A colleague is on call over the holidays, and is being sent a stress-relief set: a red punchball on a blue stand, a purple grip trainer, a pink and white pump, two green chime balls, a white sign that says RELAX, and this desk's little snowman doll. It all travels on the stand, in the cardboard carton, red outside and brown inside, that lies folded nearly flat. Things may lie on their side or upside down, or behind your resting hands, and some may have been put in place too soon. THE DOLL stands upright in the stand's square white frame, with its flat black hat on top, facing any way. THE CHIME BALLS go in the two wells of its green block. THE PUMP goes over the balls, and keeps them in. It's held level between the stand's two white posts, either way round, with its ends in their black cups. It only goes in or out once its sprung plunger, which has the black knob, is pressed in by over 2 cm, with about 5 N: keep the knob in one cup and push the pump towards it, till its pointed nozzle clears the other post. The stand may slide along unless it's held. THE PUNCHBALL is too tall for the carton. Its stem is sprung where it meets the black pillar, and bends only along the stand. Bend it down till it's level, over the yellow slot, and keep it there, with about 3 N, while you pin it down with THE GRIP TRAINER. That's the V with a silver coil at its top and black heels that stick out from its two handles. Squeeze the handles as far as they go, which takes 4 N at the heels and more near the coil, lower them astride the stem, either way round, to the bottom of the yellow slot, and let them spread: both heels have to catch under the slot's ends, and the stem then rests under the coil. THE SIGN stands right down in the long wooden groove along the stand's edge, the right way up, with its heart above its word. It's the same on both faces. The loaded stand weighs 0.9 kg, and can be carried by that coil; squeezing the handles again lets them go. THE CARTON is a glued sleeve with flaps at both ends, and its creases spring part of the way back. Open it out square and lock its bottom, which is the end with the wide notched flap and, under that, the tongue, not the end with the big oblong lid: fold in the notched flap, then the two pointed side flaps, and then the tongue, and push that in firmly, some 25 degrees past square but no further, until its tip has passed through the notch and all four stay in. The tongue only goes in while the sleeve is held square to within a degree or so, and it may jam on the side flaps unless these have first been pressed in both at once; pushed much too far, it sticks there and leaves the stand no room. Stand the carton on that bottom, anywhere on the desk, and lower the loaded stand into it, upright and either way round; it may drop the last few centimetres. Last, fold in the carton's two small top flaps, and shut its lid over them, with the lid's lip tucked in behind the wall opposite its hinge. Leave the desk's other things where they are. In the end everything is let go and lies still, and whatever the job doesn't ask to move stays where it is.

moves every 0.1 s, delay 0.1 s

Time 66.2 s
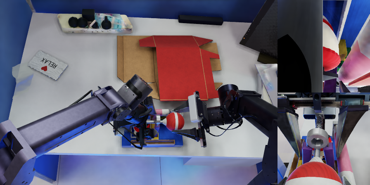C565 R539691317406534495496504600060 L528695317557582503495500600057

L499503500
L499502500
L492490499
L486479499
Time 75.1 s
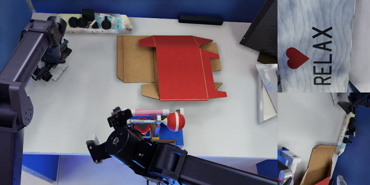C565 R496670310464561571473421555049 L436716373485599508545500589076

R486500502512505493500 L506471501503500497487
R482504499512504491500 L507461501504499497490
R483505499512503490494 L518461502506498493490
R484503501513503490494 L527466503506497490490
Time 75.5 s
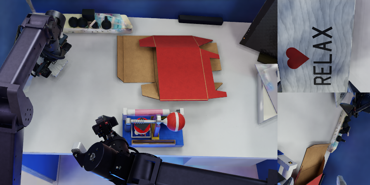C565 R489673309472554579466417545048 L438707374487599511545496589076

R485503502513504491500 L532472504506497488490
R486503504513504491500 L533475497503496487490
R488502505513504490500 L533477490500495486490
R489502505513503490500 L533475488499494486490
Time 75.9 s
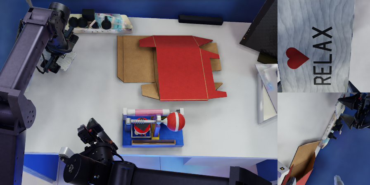C565 R482676310481545587458416534044 L450699375500599515540486591076

R488502504513503490495 L532475484497494487490
R488502505513503490495 L531476479495495487490
R489502504513504490500 L529477476494495487490
R489502504513504490500 L527477474493495488490
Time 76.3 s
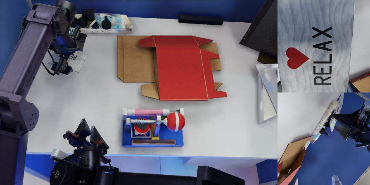C565 R475679311488532594447418521040 L463691368516598510531485594076

R488502504513504490500 L526478472492495488490
R488501505513503490500 L526480471491496488490
R495498503509503494500 L524480469492496489490
R500495501504502497500 L522480467493495489490
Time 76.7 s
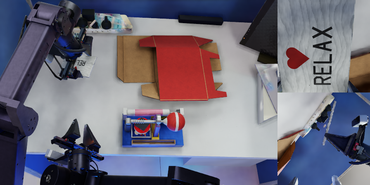C565 R470681312493520598439422512040 L472685357528596501525492597076

R503495501 L522479468494495489490
R503497501 L520480469496495489490
R503498500 L518483466496496490490
R503498500 L515483469496496491490
